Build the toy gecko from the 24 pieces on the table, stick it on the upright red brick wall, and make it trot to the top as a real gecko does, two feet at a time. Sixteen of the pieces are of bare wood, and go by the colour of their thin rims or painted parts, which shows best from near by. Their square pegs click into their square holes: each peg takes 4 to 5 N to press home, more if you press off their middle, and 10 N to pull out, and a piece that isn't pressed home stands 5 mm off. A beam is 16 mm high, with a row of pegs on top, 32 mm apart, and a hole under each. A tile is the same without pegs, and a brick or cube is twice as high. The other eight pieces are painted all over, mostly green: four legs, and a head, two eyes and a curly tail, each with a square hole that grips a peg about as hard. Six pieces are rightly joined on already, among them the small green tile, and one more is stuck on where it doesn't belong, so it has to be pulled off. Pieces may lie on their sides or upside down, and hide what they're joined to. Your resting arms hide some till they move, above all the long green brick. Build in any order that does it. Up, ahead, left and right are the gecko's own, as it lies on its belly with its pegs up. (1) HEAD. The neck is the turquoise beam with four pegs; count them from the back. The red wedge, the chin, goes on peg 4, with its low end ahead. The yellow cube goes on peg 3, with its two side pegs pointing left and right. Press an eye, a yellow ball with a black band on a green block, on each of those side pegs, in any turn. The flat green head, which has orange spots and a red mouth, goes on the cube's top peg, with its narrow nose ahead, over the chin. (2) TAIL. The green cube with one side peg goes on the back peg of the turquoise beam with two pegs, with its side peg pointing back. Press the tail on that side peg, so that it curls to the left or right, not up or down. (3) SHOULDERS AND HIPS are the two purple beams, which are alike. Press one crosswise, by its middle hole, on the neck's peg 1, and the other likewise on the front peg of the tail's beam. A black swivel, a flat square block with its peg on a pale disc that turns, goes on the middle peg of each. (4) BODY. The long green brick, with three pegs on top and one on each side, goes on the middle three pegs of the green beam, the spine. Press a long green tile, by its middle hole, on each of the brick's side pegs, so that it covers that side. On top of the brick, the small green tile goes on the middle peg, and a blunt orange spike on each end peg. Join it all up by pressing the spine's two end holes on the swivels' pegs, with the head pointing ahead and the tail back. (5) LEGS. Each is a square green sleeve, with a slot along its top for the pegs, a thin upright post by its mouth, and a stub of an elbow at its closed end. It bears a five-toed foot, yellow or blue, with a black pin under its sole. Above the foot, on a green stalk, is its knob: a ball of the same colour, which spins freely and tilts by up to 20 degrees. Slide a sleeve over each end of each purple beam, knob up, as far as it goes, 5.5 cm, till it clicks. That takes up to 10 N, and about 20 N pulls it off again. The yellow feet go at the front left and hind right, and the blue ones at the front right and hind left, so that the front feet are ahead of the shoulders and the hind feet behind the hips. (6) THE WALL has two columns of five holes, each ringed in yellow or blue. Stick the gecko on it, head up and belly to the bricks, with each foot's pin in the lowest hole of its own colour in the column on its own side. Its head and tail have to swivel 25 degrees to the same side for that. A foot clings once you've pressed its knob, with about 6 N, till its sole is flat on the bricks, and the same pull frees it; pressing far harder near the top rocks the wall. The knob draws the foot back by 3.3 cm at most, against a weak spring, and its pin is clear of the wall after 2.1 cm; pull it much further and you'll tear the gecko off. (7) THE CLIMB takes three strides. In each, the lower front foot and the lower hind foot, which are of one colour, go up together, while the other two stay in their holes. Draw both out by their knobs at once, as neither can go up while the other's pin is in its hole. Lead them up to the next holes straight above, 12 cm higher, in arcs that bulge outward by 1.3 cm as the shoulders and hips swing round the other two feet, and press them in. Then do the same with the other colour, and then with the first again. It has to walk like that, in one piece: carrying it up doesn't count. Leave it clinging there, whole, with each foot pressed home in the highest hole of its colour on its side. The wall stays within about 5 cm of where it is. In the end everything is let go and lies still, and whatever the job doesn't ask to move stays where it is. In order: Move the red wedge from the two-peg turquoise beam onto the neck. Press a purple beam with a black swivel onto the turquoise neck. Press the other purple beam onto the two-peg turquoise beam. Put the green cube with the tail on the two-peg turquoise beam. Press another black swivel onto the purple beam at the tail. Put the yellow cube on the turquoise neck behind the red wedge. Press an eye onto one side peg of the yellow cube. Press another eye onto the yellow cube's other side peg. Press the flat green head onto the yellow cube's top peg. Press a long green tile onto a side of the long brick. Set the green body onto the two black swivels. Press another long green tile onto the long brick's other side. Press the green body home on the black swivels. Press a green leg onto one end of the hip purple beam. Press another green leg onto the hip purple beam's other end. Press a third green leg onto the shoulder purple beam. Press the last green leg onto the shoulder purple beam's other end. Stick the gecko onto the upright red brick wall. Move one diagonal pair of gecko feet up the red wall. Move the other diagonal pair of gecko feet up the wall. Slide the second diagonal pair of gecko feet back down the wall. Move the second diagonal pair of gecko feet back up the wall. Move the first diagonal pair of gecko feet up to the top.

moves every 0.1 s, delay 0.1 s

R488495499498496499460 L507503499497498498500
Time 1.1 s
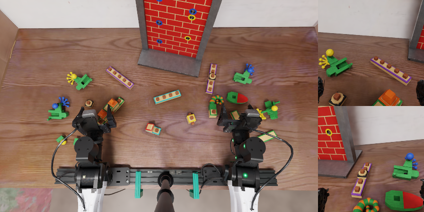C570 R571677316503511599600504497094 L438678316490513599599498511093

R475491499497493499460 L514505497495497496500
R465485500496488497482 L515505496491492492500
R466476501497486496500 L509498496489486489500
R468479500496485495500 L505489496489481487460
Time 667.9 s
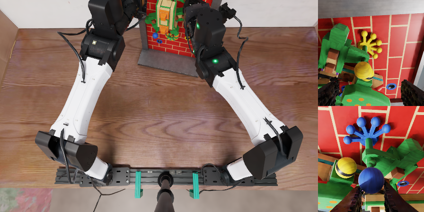C570 R523615381487504599510599497021 L490597381539498592505400496061

R503500498 L507525503492502500500
R503500498 L507525503492502500500
R502500498 L507525503491502500500
R501500498 L507525503491502500500
L507523502492502501500
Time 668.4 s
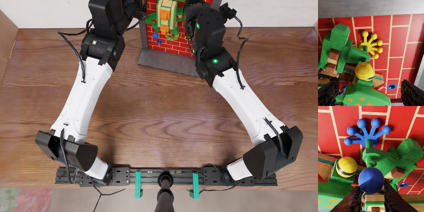C570 R524614381488504599510599497021 L490597381539499592504400497061

L506520501494502501500
L506518500494502501500
L506518500494502501500
L506518501494502501500
L506518500494502501500
L506518500494502501500
L506518500494502501500
L506518500494502501500
L506518501494502501500
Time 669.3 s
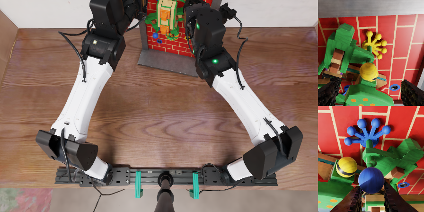C570 R524614381488504599509600497021 L490599382539501592505400499061

L505515501496502500500
L503512501497501500500
L503512501497501500500
L503513501497501500500
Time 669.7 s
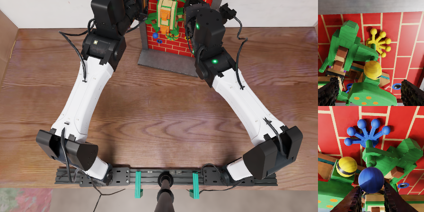C570 R524615381489504599509600497021 L491600381540502592505400500061

L503513501497501500500
L503513501497501500500
L503513501496501501500
L503513502496501501500
L502513502497501501500
L502511501
L502511501
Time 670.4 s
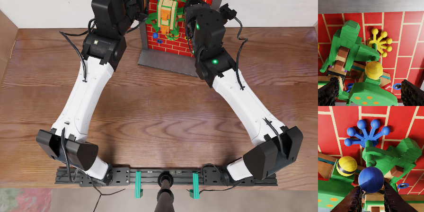C570 R524615381489504599509600497021 L491600381540503592505400501061

L502511501
L502511501
L502511501
L502511501
L501508501
L501504500
hold
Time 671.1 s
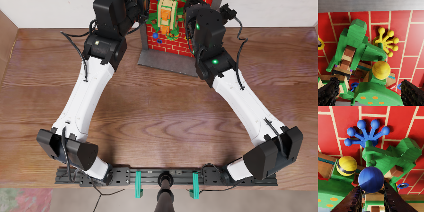C570 R524615380489504599510600497021 L492602382541504591505400502061

hold
hold
hold
hold
hold
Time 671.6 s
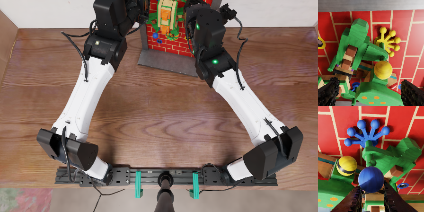C570 R524615380489504599510599497021 L492603382541505591505400503061

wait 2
R500500500500500501540
R500500500500500501540
R497497502501498501523
R493494502502496502500
